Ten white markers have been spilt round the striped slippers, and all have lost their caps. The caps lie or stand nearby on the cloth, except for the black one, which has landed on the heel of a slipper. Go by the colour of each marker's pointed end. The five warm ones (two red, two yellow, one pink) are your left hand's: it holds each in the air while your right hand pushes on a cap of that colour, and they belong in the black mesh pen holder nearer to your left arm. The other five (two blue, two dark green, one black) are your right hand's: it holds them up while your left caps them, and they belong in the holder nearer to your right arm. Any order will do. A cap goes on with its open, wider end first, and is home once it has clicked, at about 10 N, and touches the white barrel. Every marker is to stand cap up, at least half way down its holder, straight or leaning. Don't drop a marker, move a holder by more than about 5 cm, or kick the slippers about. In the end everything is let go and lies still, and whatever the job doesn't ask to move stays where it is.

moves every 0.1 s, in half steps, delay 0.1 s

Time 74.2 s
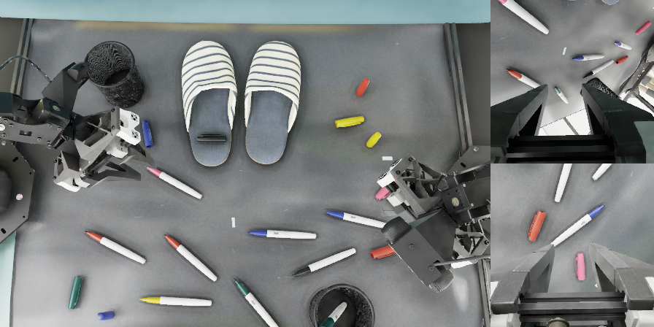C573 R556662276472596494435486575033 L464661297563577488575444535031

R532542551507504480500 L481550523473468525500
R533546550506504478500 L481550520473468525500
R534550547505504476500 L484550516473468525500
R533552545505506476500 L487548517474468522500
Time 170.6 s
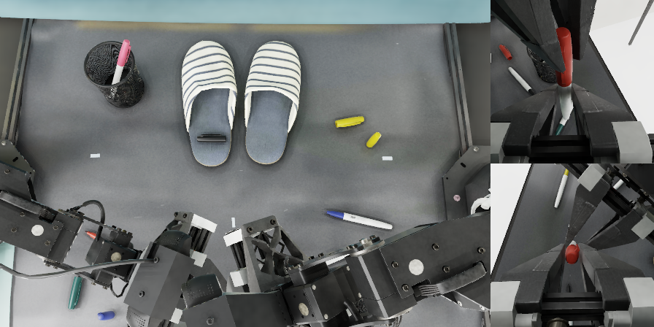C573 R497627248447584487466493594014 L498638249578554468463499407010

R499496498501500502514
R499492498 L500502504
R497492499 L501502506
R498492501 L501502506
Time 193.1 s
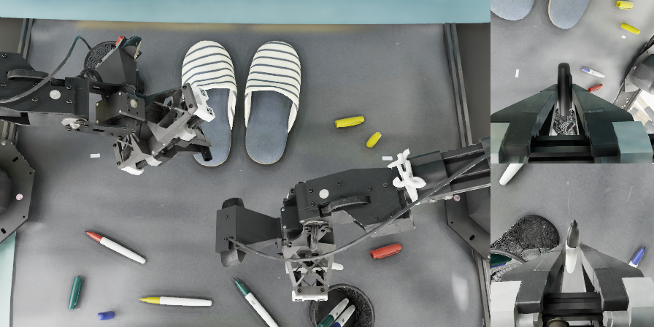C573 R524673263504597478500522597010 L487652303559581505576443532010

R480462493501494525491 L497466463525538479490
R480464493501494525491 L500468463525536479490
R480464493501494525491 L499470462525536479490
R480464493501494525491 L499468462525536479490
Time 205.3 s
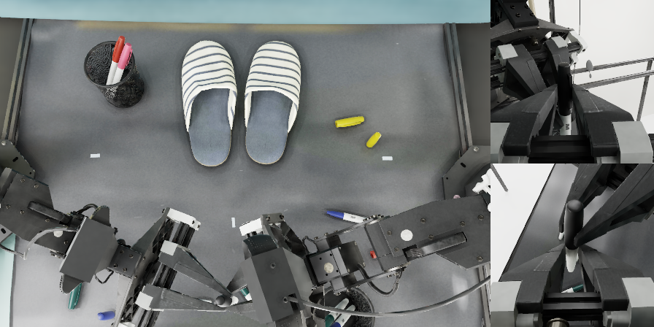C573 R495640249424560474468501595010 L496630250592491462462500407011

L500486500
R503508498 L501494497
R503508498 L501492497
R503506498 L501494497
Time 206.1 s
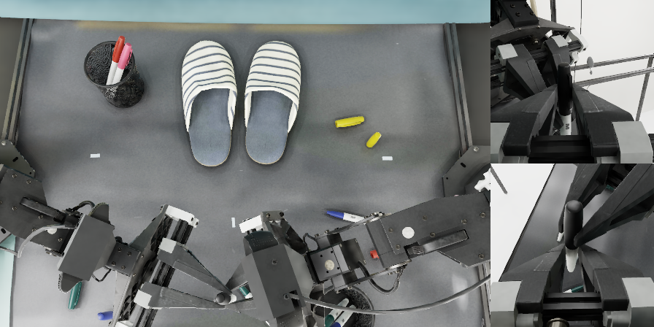C573 R495640250424560474468501595010 L496629250593493463463500407011

R502506499 L499494498
R502506499 L499494498
R502506499 L499494498
R502506499 L499494498
R502506499 L499494498
R502504499 L499498498
R502506499 L499494498
R502504499 L499496498
R501504497
hold
R502504499
hold
R502504499
L499496498
L499496498499500498518
L499498498500500500518
L499498498500500500514
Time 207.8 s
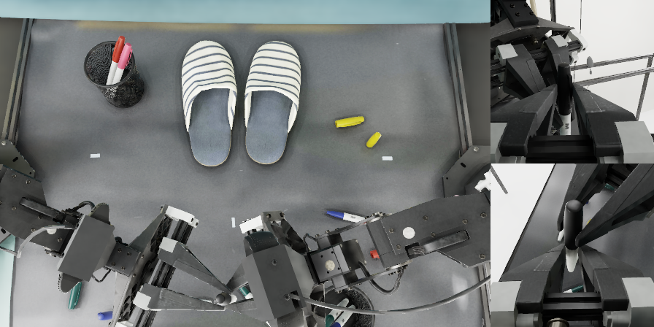C573 R495640249424560473468501595010 L496629249592493462462499407019

R497504506 L504500507
R494504510 L506502510
R494504510 L505502509
R497504506 L504502507
R497504506 L499500510
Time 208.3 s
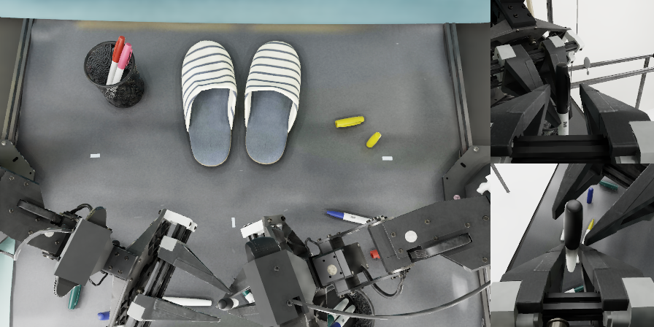C573 R495640248425560473467501595010 L496629249592493462462499408027

R498504504 L493500508
R519500501503498494491 L483500510
R539500496506496490491 L474506511
R565496488505492485491 L470506513509500499500
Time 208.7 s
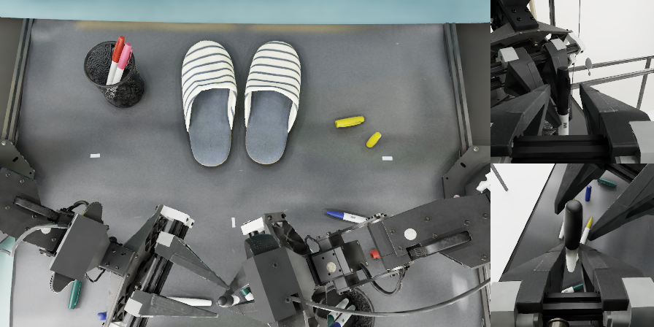C573 R496640249426562474468501595010 L494628250592493462462499407027

R581494476506488483491 L471506510516502500500
R576496472504488484491 L475506510519502501500
R577500474505486485491 L477510509523502503500
R580506475505486485491 L477514509528502505500
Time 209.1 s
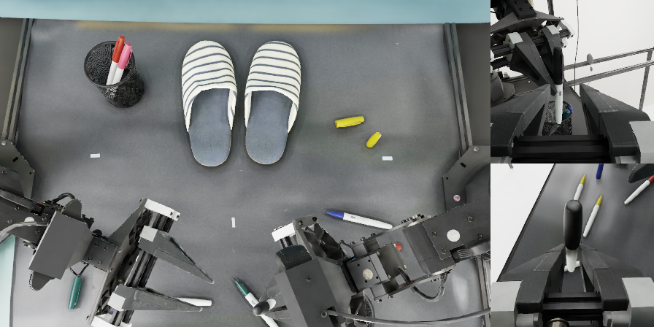C573 R508639247433569472463501593010 L490628252592495461462507408027

R588510472507484484491 L476516507533502504500
R584526474508484482491 L476516507534504503505
R580542479509486483491 L476520507534504503505
R572552484509488483491 L478520506532504503500
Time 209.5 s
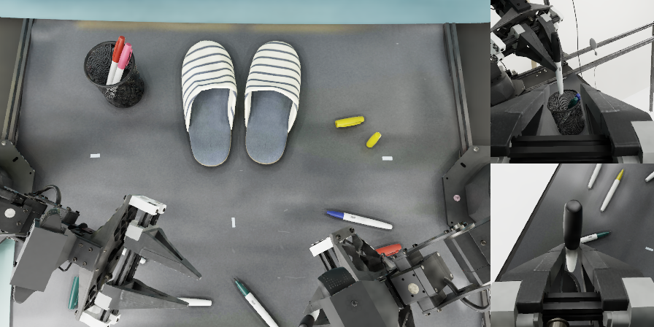C573 R521641243441575470455501589010 L486628253591503460460524411030

R555566491507490484491 L479524503530504504500
R541578499505494485491 L478524501530506504500
R531588505506498487491 L479526500533506504500
R525586504504498491491 L480528502533506504500
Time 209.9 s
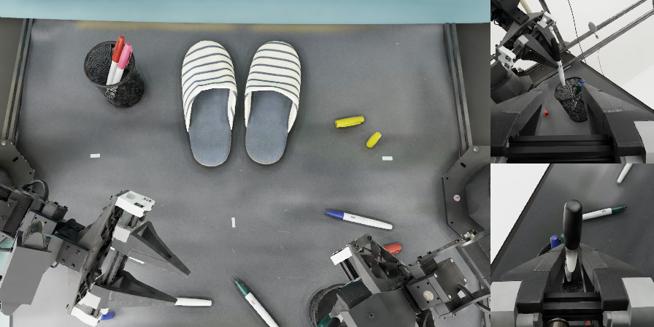C573 R530651243449580470451501587010 L483630253590510459458539418031

R521584504503498494491 L482530501530508504500
R517574502 L485528497525508504500
R514562501 L487526498521506504500
R513546499 L491520501514502504500
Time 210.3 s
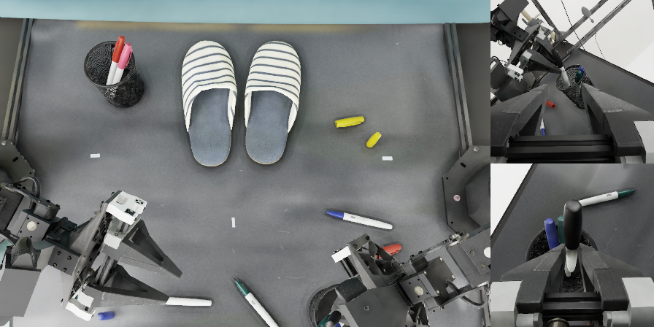C573 R533662244450581471451501587010 L480633253589517457455552428031

R512540500 L490520499514504504500
R512538500 L490522499514504504500
R512536500 L492522498515504503500
R512534500 L492522498514504504500
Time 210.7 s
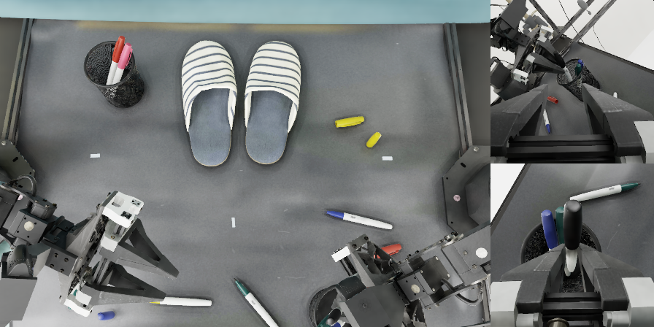C573 R533667244450581471451501587010 L479634254588521458454558433031

R509534499 L491522496512504505500
R511534498 L491520496511504503500
R509532499 L490522494512504505500
R512528500 L492518493509504504500
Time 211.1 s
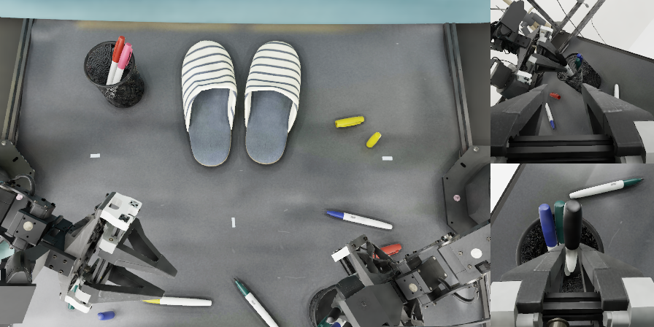C573 R534670245450581471451501587010 L478635254588524458453563438031

R509524499 L494518494505504504500
R509518499 L496514493
R508516498 L497514495
R508518498 L498514497
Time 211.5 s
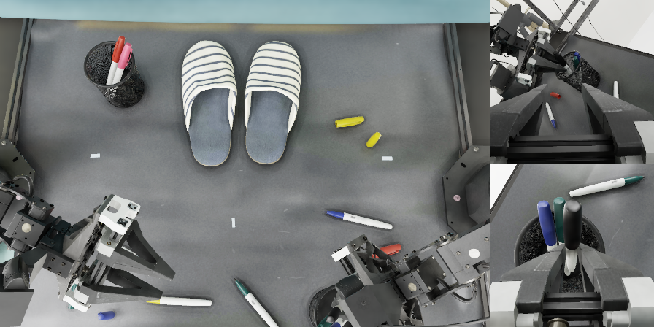C573 R534671245450581471451501587010 L478636254587525458452565441031

R508518498 L498514497
R506512499 L498512497
R503506498 L498512497
R503504501 L498506497
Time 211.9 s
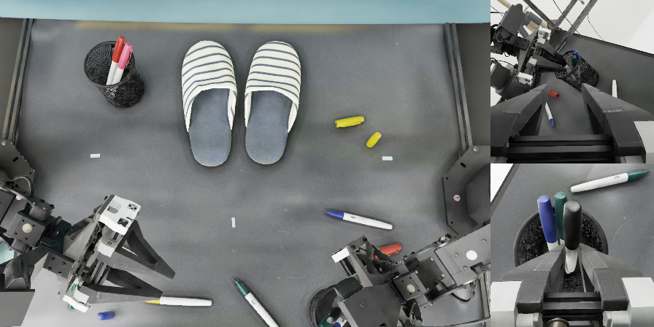C573 R535672245451582471451501587010 L477637254587526458452564440031

L499504498
hold
hold
hold
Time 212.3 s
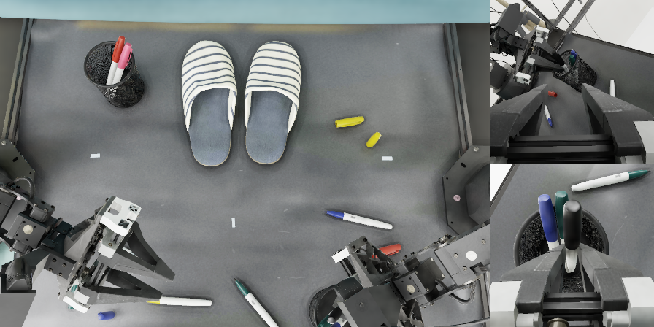C573 R535673244451582471451501587010 L477637253586527457451564441031

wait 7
R500500500500500500514
R500500500500500500512
R499500498500500500509
hold
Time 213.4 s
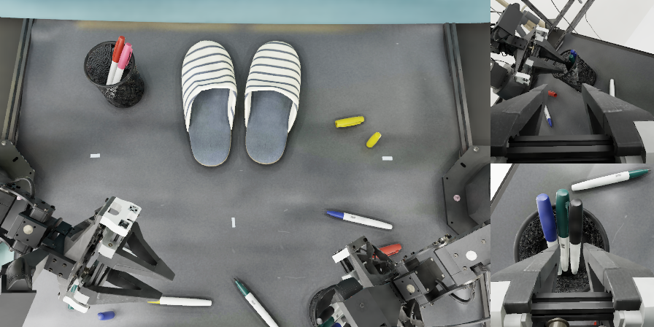C573 R535673245451583471451501587021 L477638253586527457451564441031

hold
hold
R504488502 L497506499509502499500
R507480505 L495508499518504499500
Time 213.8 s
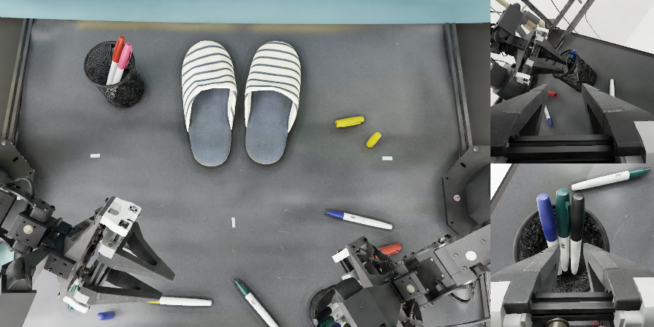C573 R536673245452583471451501587021 L477638253586527457451564441031

R513462506 L489518497531508501500
R518448511 L485520495537512500500
R521438513 L485520495538516499500
R523434517499502503500 L484518493540516498500
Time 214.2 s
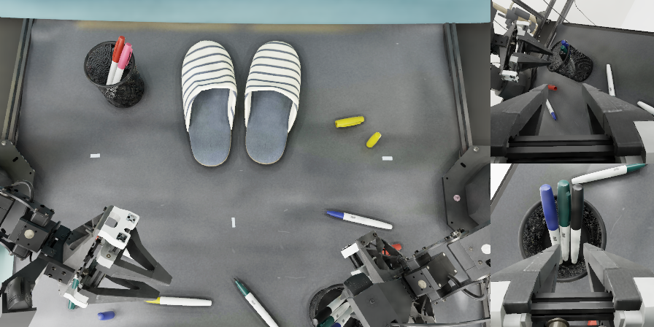C573 R539668246453584472451502587021 L475642253584535458448573456031

R524436525499506503500 L485518495540518498500
R523440535499508503500 L484518493538518499500
R522452545498510501508 L484516493537518497500
R522462554500514500508 L486516492539520496500
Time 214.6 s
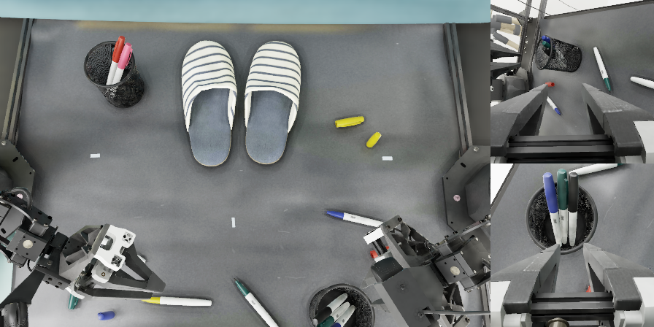C573 R545658252452584473453501588024 L472648252579547460444581485031

R523476563500518500507 L486516492539520496500
R525486564501520497500 L489518493540520498500
R525494567501522497500 L492518493538520499500
R525498567501522497500 L491520492540522498500
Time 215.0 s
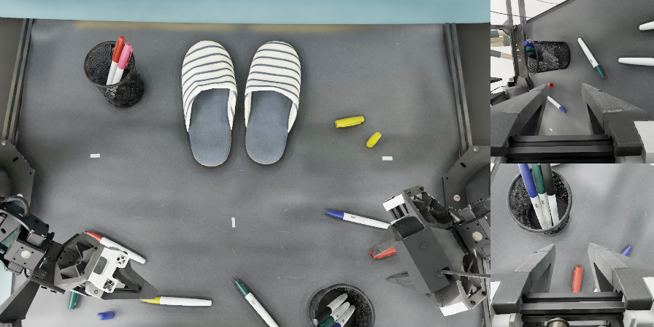C573 R548655261451584478460501592031 L469653251574555462444582508031

R523504568501524497500 L491520492538524499500
R523506568501526497500 L492522493540524498500
R523508568501528495500 L492522493537524500500
R523510568501528495500 L493522492537524500500
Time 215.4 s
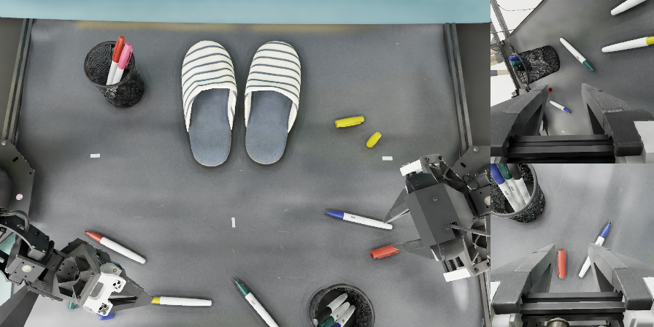C573 R553655272449585485473501596031 L466658250569564466447577536031

R520512567500530496500 L493522492537524500500
R520514567500532496500 L493522492537526500500
R520516567500532496500 L493522492537528500500
R522516566500532496500 L496524493536528502500
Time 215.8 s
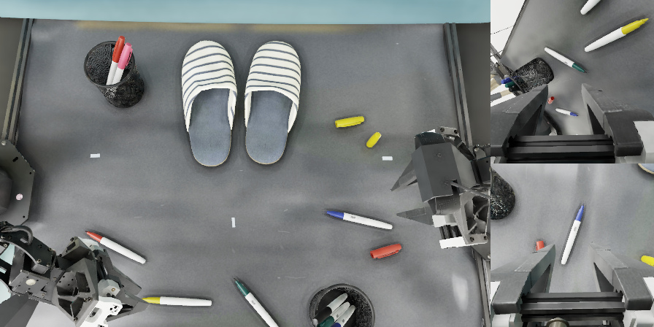C573 R557657285449586496493501600031 L464664249563572472455563563031

R522520566500534496500 L496524493536528502500
R519520565500536496500 L497524495534528503500
R518524563500536496500 L497526495534528503500
R519526565500536496500 L499524494534528503500
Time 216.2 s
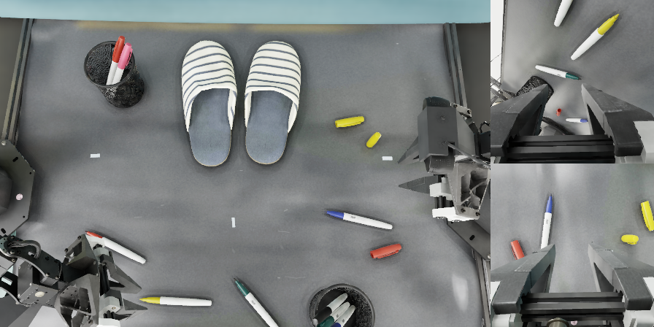C573 R561660296450587506513501599031 L462670249557579478466546582031

R518526563498536497500 L499526494534530503500
R518528563498536497500 L499526494534532503500
R516534560498534497500 L501526497535532505500
R513536555498528497500 L502522496531530505500
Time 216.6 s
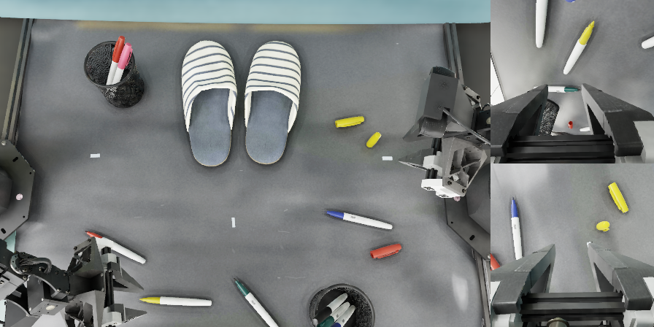C573 R564663306453587515531501595031 L461675248551584485480529593031

R509528539498520497500 L502514496523520503500
R506526531498516497500 L503510498518516503500
R504526523498514497500 L505508497518518503500
R505528520498512497500 L506506499517518502500
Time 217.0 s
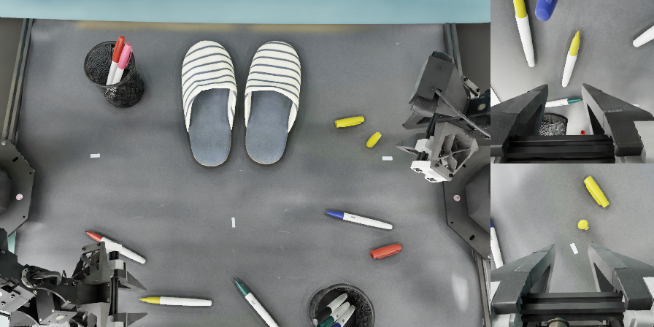C573 R565668312456588519542501591031 L461680248547588491491515598031

R504524519499510498500 L503506498515514503500
R504516514499508498500 L505500497510510501500
R503516512499506498500 L505500497509510499500
R501518509 L506500499510510501500
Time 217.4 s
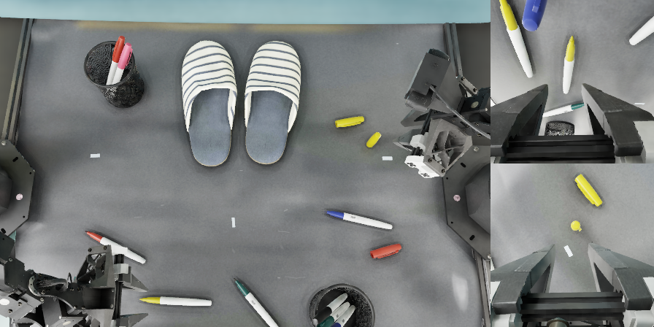C573 R565671315457588521546501589031 L461682248544589494498508600031

R501520509 L506500499512512500500
R502522508498504497500 L506500499512512500500
R502516508 L504500500510510501500
R501512506 L505496497504506500500
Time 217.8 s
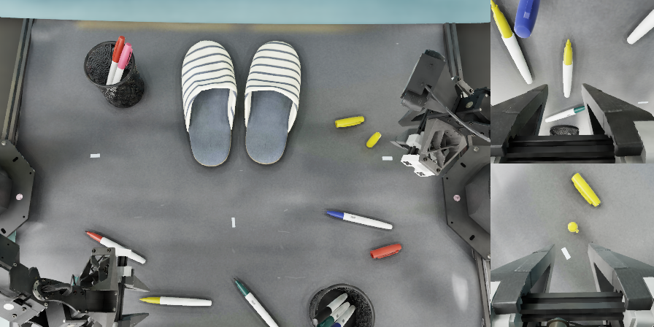C573 R565673316458588522547501588031 L461683248543590497503502600031

R502506503 L505492497
R502506503 L503492498
R503506501 L503492498
R504506502 L506490499
R501504502 L503492498
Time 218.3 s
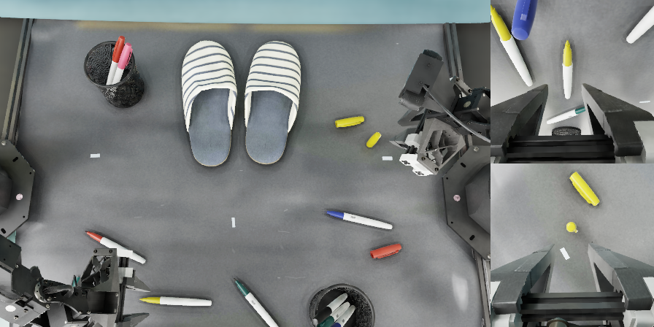C573 R566674316459589522548501588031 L461683248543590497505501600031

L503494498
L502496499
L502496499
hold
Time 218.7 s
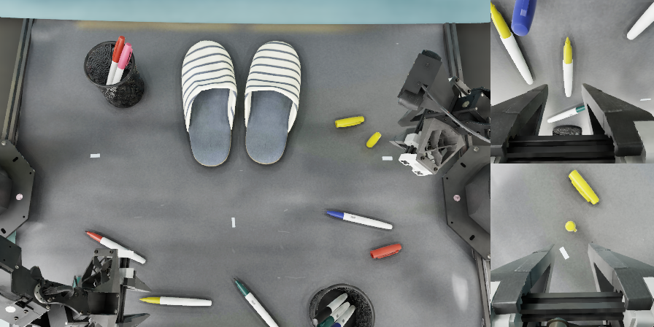C573 R566675316460589521548501588031 L461683248543590497505500600031

hold
R490522503 L511518503
R483540507 L521534504
R487542505 L519538505
R488538503 L518536508
R489534502 L518534508
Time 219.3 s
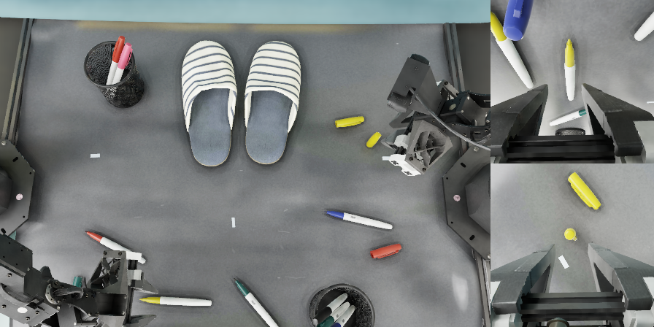C573 R563681318460589522549501587031 L464687247544590496507501600031

R489530502 L516534507
R491526501 L514530508
R493520500 L510526506
R495516499 L507522505
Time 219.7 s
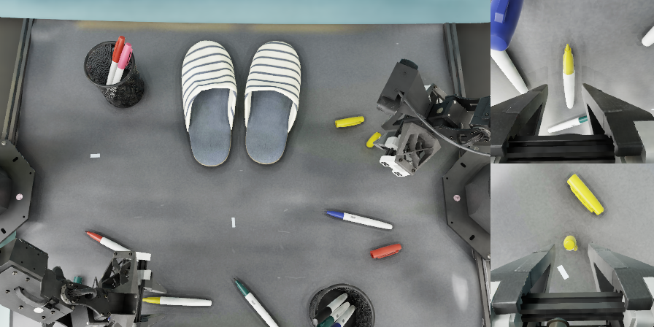C573 R562685319460589522549501587031 L466690247544590496507501600031

R495514499 L510520506
R494514501 L510520506
R494514501 L512520505
R496510500 L510518506
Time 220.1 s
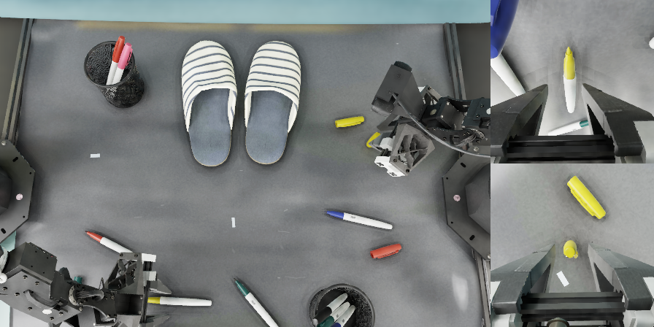C573 R561688319460589522549501587031 L468693247544590496507500600031

R497506499 L506514506
L502512508
L501508506
L501508506
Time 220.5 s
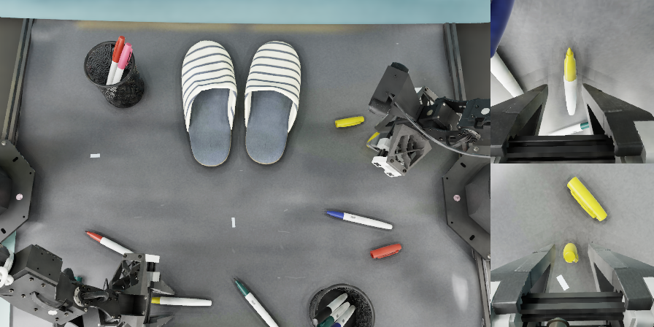C573 R560689320460589522549501587031 L469694247544590496507500600031

L501508506
L500508507
L500506507
L500504504
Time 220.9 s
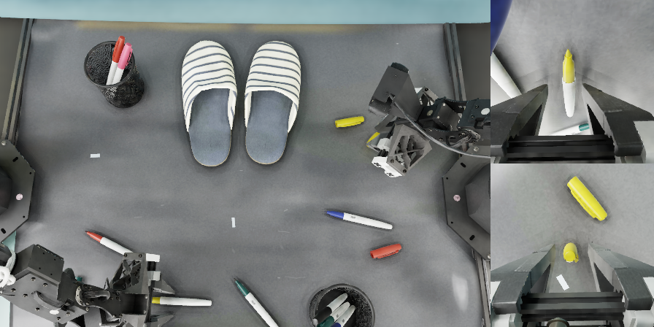C573 R560689320460589522549501587031 L469694247543590497506501600031

L499504503
hold
hold
hold
R500498500501500502469 L500500500500500500469
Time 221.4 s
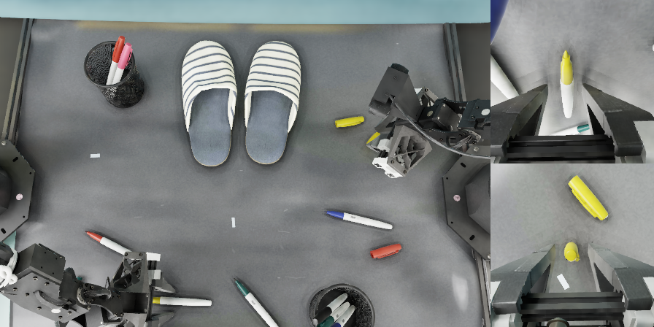C573 R560689319460589521549501587031 L469695248543590497506501600031

R500498500501500502469 L498500501501500502469
R500500500500500500483 L498500501500500500482
R500500500500500500488 L500500500500500500491
R500500500500500500488 L500500500502500499491
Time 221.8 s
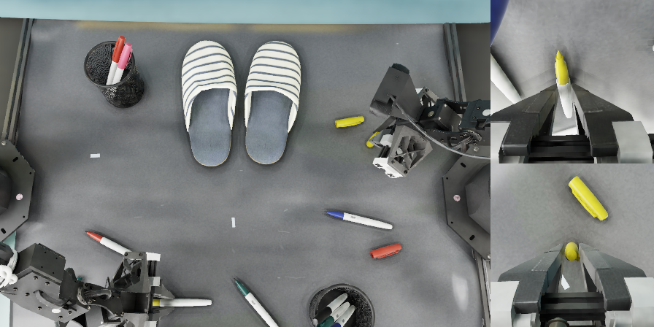C573 R560689319459589522549501587013 L469695248543590497506501600010

R500500500500500500488 L498500501500500500491
R500490500 L498494501502500499491
R497478499 L498490501
R496460498500498500490 L499480498497492499491
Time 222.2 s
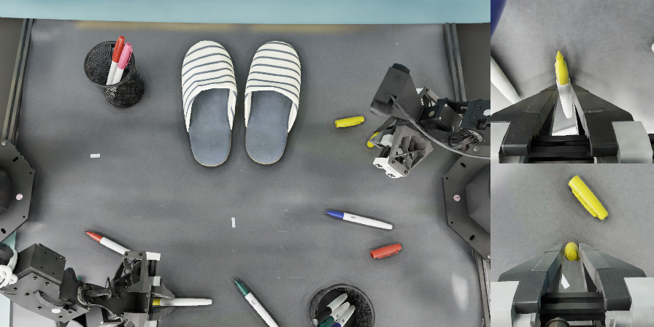C573 R561688319459589522549501587013 L469695248543590498505500600010

R489444497501496502490 L501468497491484496491
R485434495502494503490 L504458495482474492491
R484430488501492502490 L505454493476466491491
R479428484501488502490 L504454495473464493491
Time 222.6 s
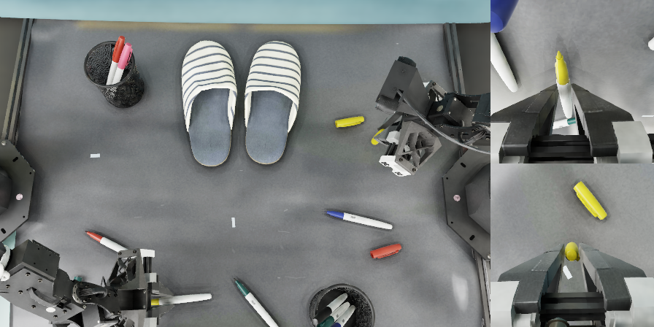C573 R560680318459589521546501589013 L470691248545589498493506600010

R476428479501486502490 L501458497473464493491
R474430476504486502490 L502458499471464494491
R473430474504484502490 L503458501471464494491
R470434471502484503490 L504458502472464495491
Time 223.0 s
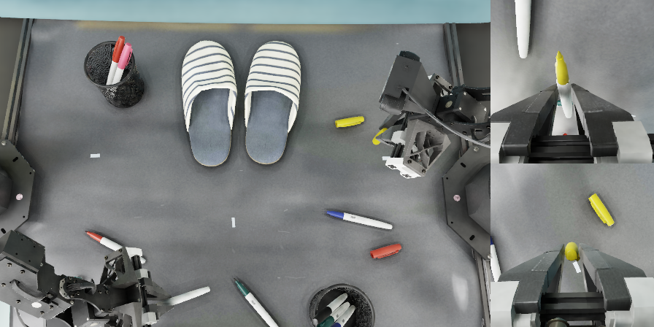C573 R556668313457588517537500593013 L470683248549587493469525592010

R470434471501484502490 L506458503470462496491
R468436468501482502490 L506460503469462495491
R467436466502482503490 L506460503469462495491
R465438463502482503490 L508460502469464495491
